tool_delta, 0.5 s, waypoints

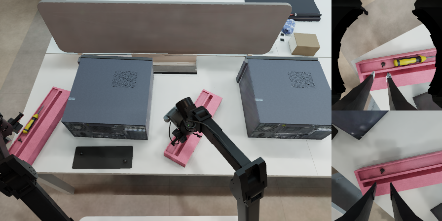R 75 888 402, -19 96 19, 69 -1 73, 29. L -648 893 391, -24 96 14, 49 -1 87, 30. Camera 999, 1 86 50, 100 -1 0

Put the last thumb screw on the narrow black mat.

R498496504501498497501 L495500499501497498501
